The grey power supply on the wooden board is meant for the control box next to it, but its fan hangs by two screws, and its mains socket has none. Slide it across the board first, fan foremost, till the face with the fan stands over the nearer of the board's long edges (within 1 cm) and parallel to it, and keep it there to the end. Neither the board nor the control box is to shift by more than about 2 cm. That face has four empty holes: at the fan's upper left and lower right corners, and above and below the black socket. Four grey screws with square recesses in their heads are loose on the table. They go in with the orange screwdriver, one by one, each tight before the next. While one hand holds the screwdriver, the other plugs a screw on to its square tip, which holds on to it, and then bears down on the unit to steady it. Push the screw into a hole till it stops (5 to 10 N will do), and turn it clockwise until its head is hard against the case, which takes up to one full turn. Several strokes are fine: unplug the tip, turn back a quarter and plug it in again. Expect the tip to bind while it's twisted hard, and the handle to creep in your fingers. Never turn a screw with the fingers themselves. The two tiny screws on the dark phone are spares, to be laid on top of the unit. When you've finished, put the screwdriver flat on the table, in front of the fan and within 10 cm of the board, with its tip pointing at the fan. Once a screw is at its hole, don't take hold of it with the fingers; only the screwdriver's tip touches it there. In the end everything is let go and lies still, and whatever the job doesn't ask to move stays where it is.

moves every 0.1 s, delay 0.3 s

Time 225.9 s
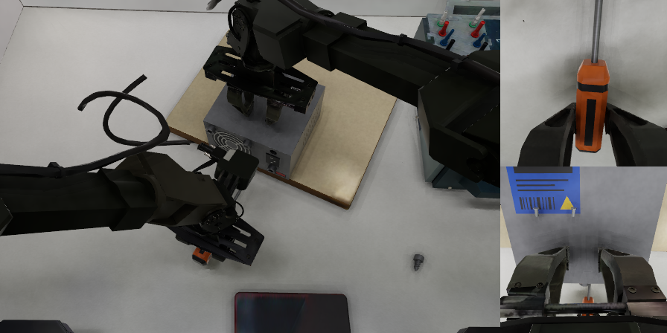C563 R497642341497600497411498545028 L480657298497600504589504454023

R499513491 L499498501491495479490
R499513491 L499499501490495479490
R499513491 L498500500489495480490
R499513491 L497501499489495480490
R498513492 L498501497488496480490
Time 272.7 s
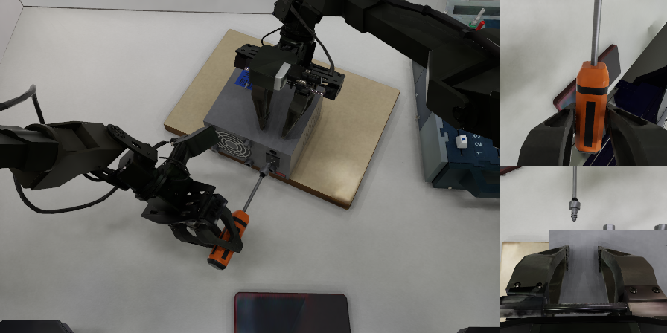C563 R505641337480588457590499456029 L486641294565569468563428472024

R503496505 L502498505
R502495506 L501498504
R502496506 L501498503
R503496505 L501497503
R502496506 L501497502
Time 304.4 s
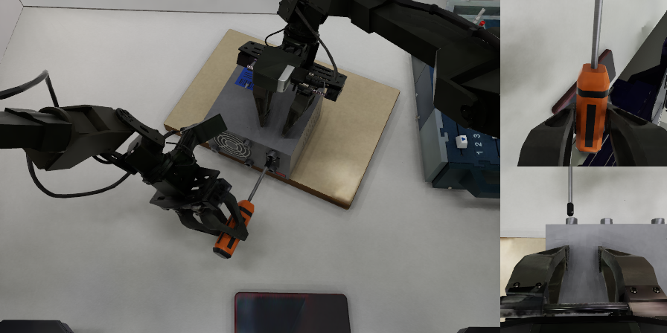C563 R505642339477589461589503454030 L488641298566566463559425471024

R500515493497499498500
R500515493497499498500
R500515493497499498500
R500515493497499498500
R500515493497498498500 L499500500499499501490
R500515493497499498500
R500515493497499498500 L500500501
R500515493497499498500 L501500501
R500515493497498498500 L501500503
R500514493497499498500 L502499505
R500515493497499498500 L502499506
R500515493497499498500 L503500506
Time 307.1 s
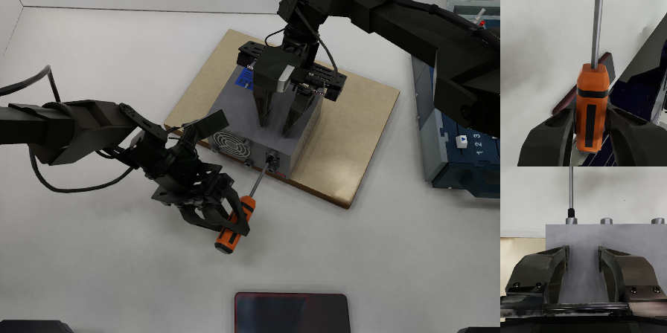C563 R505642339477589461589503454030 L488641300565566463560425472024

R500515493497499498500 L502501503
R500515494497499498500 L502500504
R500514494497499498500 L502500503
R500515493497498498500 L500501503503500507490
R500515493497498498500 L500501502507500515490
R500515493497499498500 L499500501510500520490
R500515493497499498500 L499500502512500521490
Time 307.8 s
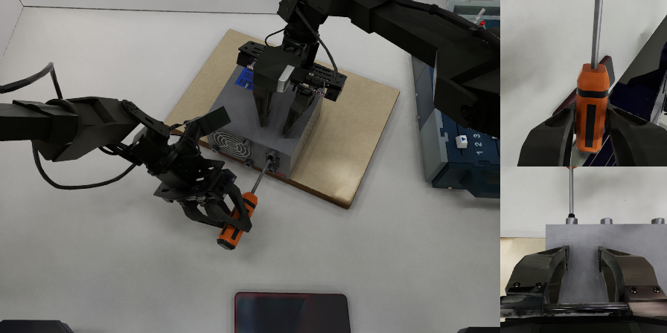C563 R505642339477589461589503454030 L489641301565567463561426472024

R500514493497499498500 L498500502512501521490
R500514493497499498500 L497500503512501521490
R500515493497498498500 L497500503512502521490
R500515493497498498500 L497500503513502521490
R501515493497499498500 L497500503513502522490
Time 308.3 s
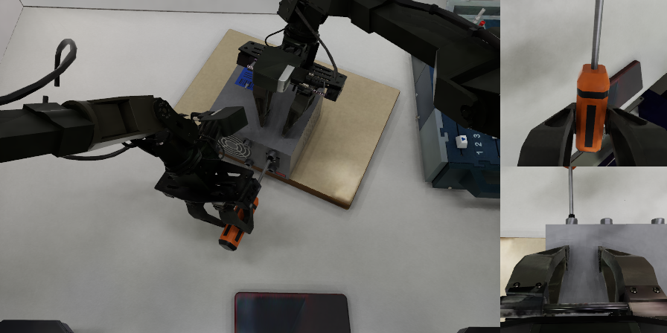C563 R505642339477589461589503454030 L490641301542586473579450465024

R501515493497499498500 L498499504513502522490
R500515493497498498500 L497499503512502521490
R500515493497498498500 L497499504512503521490
R500515493497499498500 L497500504512502521490
R501515493497499498500 L498500504512502522490
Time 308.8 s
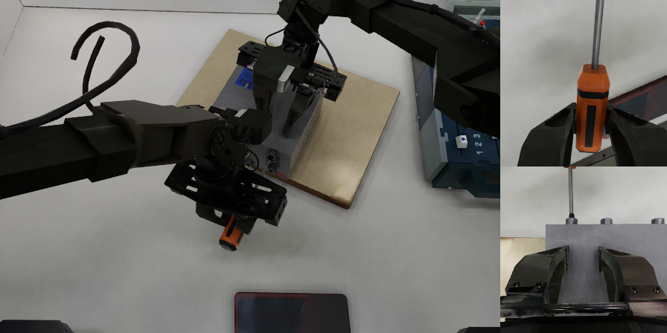C563 R505642339477589461589503454030 L491641300511599488590485460024

R500515493497498498500 L498499504512502522490
R500515493497498498500 L498499504512502522490
R500515493497499498500 L498498504511502522490
R500515493497499498500 L498499503511502522490
R500515493497498498500 L499499503512502522490
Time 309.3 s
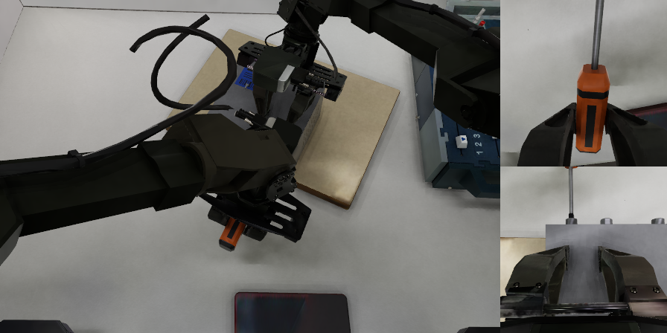C563 R505642339477589461589503454030 L492642300479598503589521460024

R500515493497498498500 L499499503512501522490
R500515493497499498500 L498498504512502522490
R500515494497499498500 L498498504512502522490
R500515494497499498500 L499498503509502515490
R500515493497499498500 L499498503505502508490
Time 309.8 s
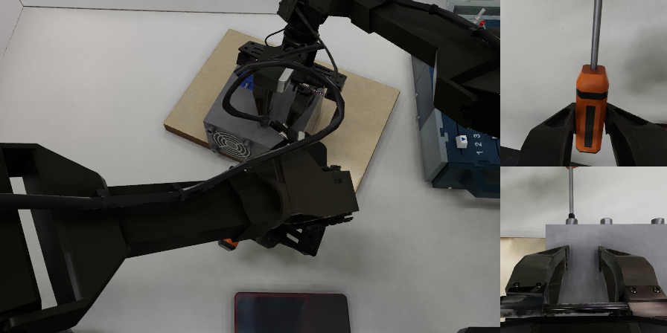C563 R505642339477589461589503455030 L493642300449584517577554465024

R500515493497499498500 L499498503503502503490
R500515494497499498500 L500498502503502501490
R500515493497499498500 L500498503503501501490
R500515494497499498500 L500498503503501501490
R500515493497499498500 L500498503503502501490
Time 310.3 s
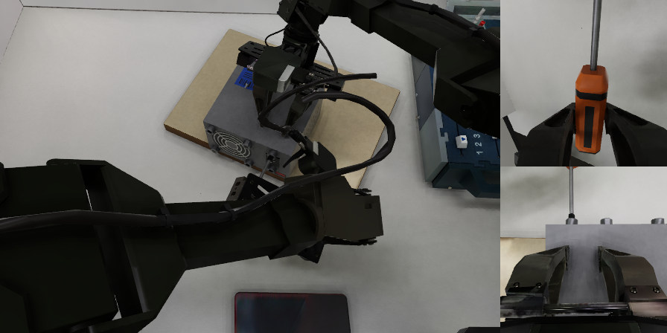C563 R505642339477589461589503455030 L493643300437574522567567468024

R501515494497499498500 L500498503503502501490
R500515494497499498500 L500498503503501501490
R500515494497499498500 L500498503503501501490
R500515493497499498500 L500498503503502501490
R500515494497499498500 L500498503503502501490
R500515493497499498500 L500498503503502501490
R500515493497499498500 L500499502500502495490
R500515493497499498500 L500499501497501490490
R500515494497499498500 L500498501496501487490
R500515493497499498500 L498498500496502488490
R500515494497499498500 L497497498498502493490
R500515493497499498500 L496496495500501497490
R502506496497499497500 L493496491
R503497498497499497500 L492496488
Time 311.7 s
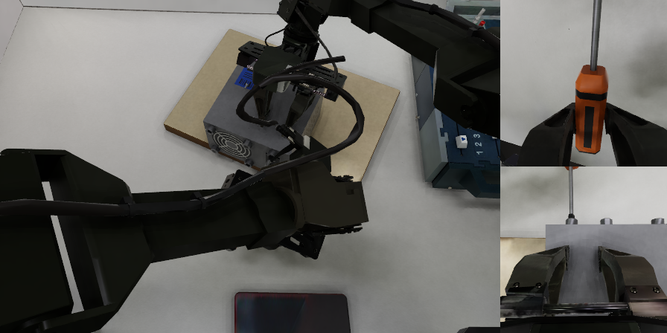C563 R505642339477589461589503455030 L493643300447583518575556466024

R503484500497499498500 L486503493497501493490
R503470505 L481509500494501486490
R508461505 L478511506493500483490
R512455503 L476511509493499483490
R513460503 L480509507495499488490
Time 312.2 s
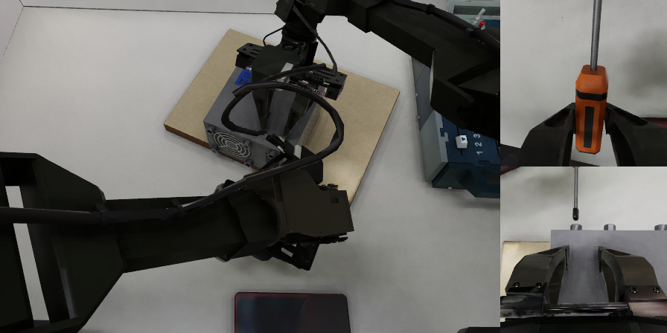C563 R506639337479588457590500456030 L490644296453587516578550462024

R523467502503502500500 L482509505495499488490
R532470499502502500500 L481510504494500487490
R534476498 L481509505494500488490
R524486500 L479512506493499487490
R513493501 L478515506492499484490
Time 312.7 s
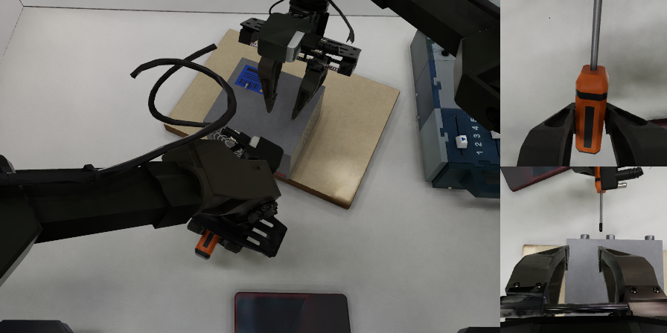C563 R509626335480588456590499457030 L482649299473596505587526458024

R507496502 L482511504495498489490
R506497502 L487512506497497493490
R505498502 L494514505498500494490
R505498502 L493517505497500495490
R505498503 L491515504497499497490
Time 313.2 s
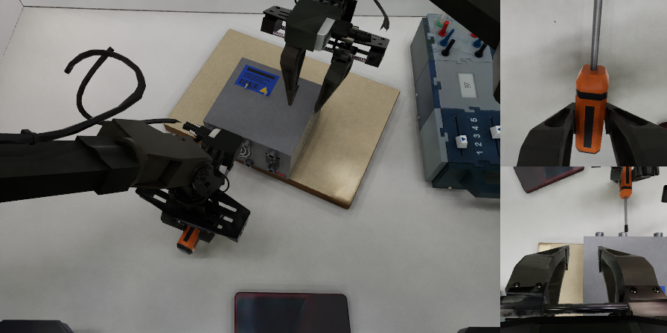C563 R515621335480588457590499457030 L475654303493600495590504457024

R505498503 L493513503
R505499503 L496511503
R505499503 L498510503
R505499503 L500508505
R505498503 L499507505
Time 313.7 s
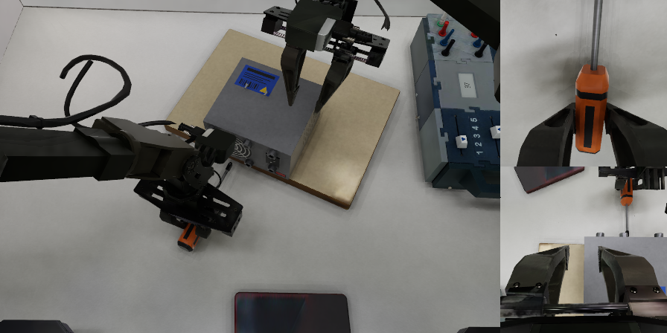C563 R515621334480588457590499457030 L474659305499600492590497457024

R504499503 L498506504
R502499502 L499506505
L498504504
L498502503
L498501502
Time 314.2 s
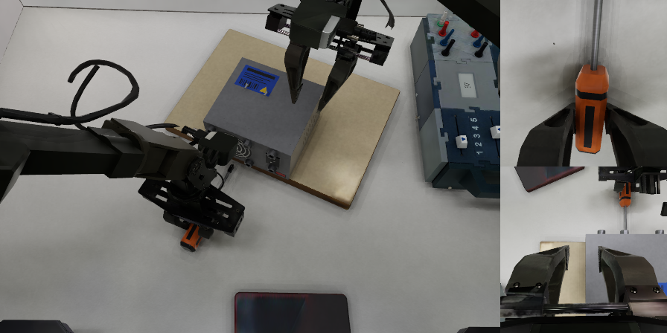C563 R516621335479588457590499456030 L474662306499600491590497457024

L498501502
L498501502
L498500502
L497500501
L497500501
L498500502
L498500502
L497500501
L497500501
L498500502
L498500502
L498500502501500500521
L498500502501500500521
L498500502501500500517
L497500502
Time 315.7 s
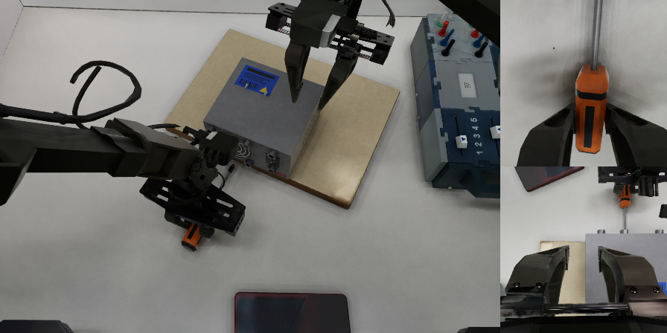C563 R516621335479588457590500456030 L474663306499600491590497457025

L497500501
L497500501
L497500500
L497489500
L497478500
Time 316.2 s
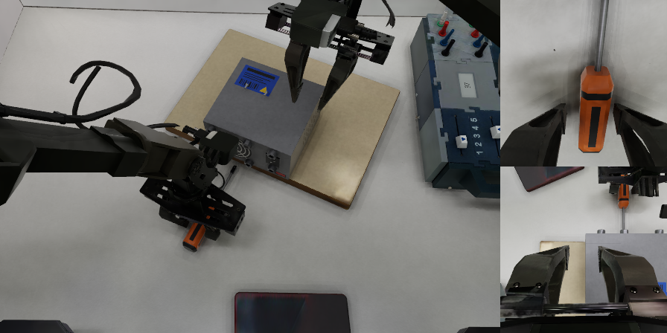C563 R516621335479588457590500456030 L475663306499600492590497457043

L494461494
L491451486
L487445479
L485445474
L489465481
L493486488
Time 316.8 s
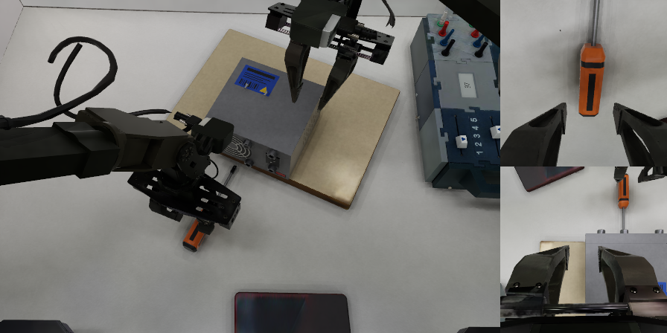C563 R516621335479588457590500456030 L473649305500600492590497457043

L496499493
L497502495
L497502495
L497502495
L497502495
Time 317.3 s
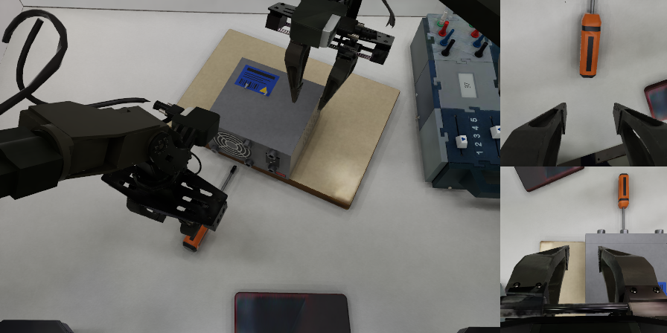C563 R516621335479588457590500456030 L471638300500600492590497458043

L497502495
L497502495
L498502496
L498501496
L498501496
L498502496
L498502496
L498502496
L498502496
L498502496
L498501497
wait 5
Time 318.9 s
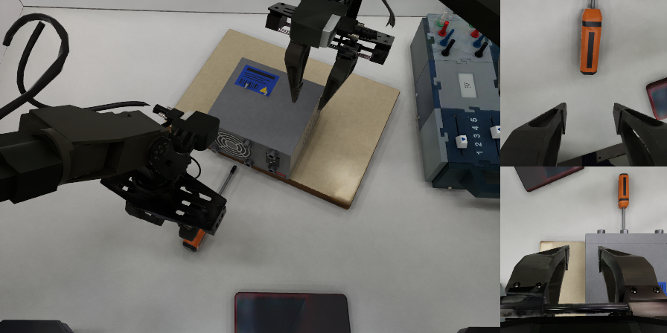C563 R516621335479588457590500456030 L470638299499600492590497457043

hold
hold
hold
hold
hold
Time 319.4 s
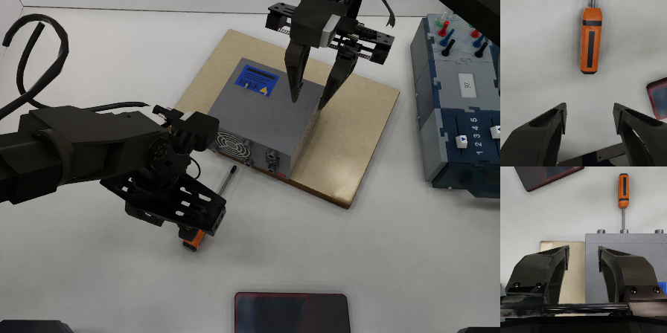C563 R516621335479588457590500456030 L470638299499600492590497457043

done
